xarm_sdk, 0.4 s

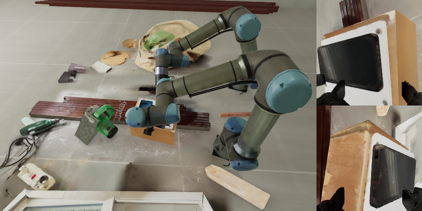R 414 306 193, -27 71 -65, -22 61 76, 88. L 398 431 203, 3 -62 -79, -4 79 -62, 88. Camera 140 1005 970, 27 -64 -72, -92 -39 0
right.set_servo_cartesian([413.7, 305.9, 192.7, 130.4, -0.5, -159.3])
right.set_gripper_position(850)
left.set_servo_cartesian([398.3, 431.2, 203.2, -142.0, -0.3, -177.1])
left.set_gripper_position(850)

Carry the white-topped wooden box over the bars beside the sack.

right.set_servo_cartesian([414.4, 301.2, 199.5, 129.8, 0.1, -159.0])
right.set_gripper_position(848)
left.set_servo_cartesian([401.7, 421.0, 205.1, -141.5, 0.0, -177.2])
